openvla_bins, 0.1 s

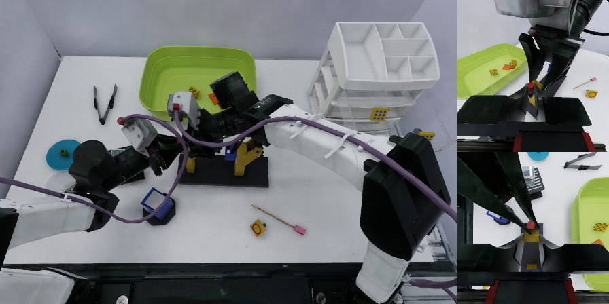R -89 -12 657, -82 25 52, 5 -87 49, 34. L -114 -22 639, 79 -52 33, 61 70 -37, 13. Camera 704, 3 -49 -87

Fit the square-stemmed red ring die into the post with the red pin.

126 127 127 130 126 127 139 128 128 129 128 128 127 76
